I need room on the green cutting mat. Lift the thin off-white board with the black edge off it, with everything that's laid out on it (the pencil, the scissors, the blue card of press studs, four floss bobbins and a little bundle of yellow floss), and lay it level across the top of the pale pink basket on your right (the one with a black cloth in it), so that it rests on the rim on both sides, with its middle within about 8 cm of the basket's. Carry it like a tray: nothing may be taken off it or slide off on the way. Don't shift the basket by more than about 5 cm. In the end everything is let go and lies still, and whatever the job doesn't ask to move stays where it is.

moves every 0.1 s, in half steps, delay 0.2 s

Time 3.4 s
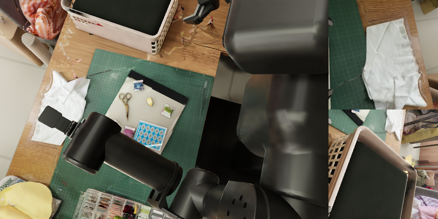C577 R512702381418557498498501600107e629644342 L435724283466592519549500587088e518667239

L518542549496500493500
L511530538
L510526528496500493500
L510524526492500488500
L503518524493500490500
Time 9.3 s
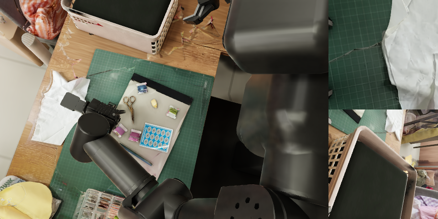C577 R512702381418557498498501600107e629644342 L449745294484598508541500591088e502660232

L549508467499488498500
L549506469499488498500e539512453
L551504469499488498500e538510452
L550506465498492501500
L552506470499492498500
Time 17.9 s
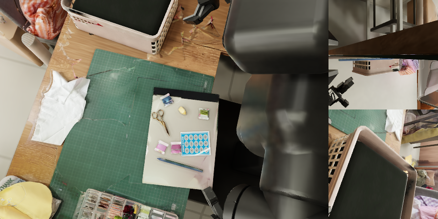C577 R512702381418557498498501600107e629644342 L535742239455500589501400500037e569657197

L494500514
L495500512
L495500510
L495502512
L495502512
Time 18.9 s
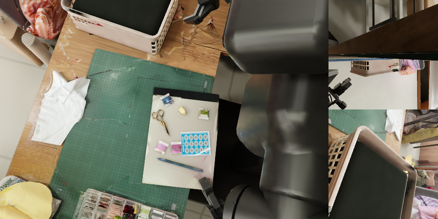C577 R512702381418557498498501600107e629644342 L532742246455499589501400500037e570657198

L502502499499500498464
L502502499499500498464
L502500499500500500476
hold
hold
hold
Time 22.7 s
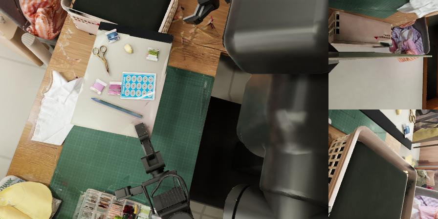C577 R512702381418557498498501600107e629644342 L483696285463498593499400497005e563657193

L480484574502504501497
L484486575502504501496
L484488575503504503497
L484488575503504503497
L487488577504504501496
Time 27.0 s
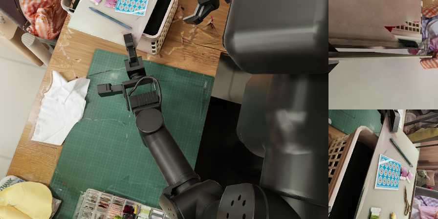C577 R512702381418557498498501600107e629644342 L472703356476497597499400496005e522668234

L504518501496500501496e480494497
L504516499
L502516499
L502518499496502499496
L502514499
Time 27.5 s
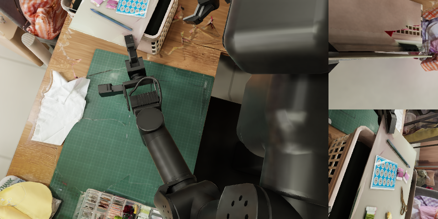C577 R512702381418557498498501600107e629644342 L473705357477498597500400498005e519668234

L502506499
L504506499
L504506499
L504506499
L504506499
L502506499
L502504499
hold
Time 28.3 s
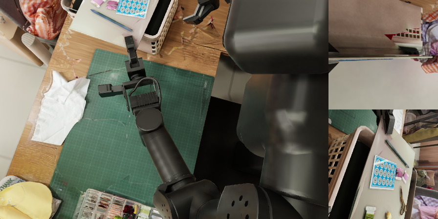C577 R512702381418557498498501600107e629644342 L473707357477499597500400499004e518667234

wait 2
L500500500500500500524
L500500500500500500524
L500500500500500500518
L500502500500500500505
hold
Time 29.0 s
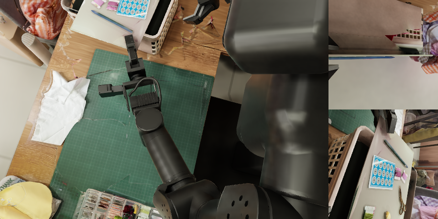C577 R512702381418557498498501600107e629644342 L473707357477500597500400500024e518667234

hold
hold
L504500486500500500514
L508500471500500500514
L514504446498498501509
L515506429
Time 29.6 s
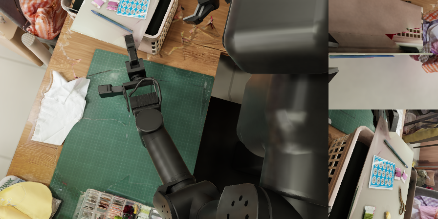C577 R512702381418557498498501600107e629644342 L473706355478499597500400499034e519667232

L510508441
L510508441
L513502438
L514506433
L508506456
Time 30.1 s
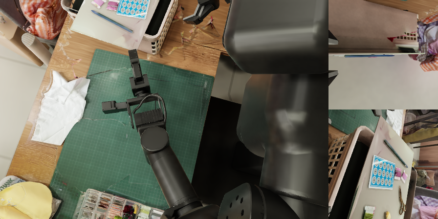C577 R512702381418557498498501600107e629644342 L477707341477499597501400500040e523668219

L510478449
L515450431
L510470447
L504496478
hold
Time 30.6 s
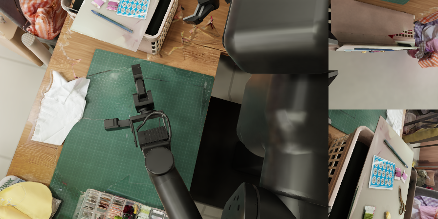C577 R512702381418557498498501600107e629644342 L480701328477499597501400500040e526665205

hold
L497502497
L497502497
hold
hold
hold
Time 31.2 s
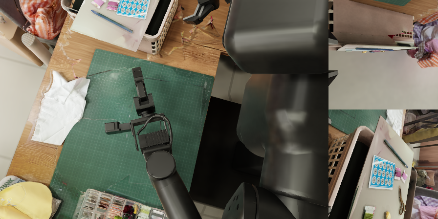C577 R512702381418557498498501600107e629644342 L480701326477500597500400500040e527664203

hold
hold
hold
hold
hold
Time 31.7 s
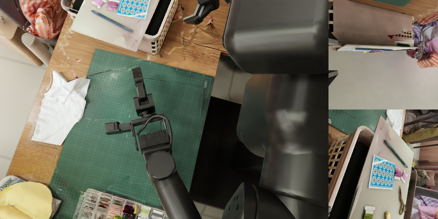C577 R512702381418557498498501600107e629644342 L480701326477500597500400500040e527664203

hold
hold
hold
hold
hold
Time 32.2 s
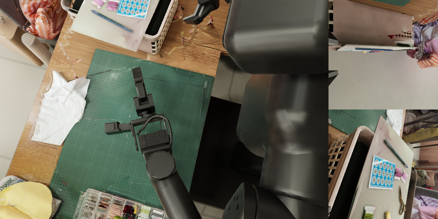C577 R512702381418557498498501600107e629644342 L480701326477500597500400500040e527664203

done
